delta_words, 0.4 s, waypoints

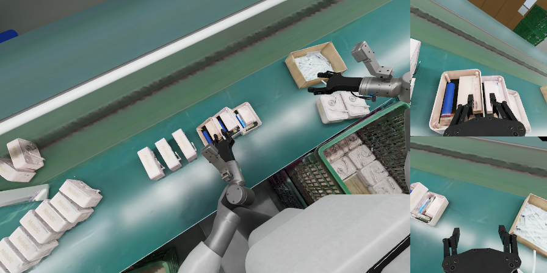R 410 614 401, -64 61 47, 61 3 79, 72. L 57 717 232, -22 33 92, 73 -57 38, 30. Camera 815, 0 95 30, 100 0 0

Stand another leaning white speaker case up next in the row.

L right 8 down 12 away 7 tipaway 0 close 24
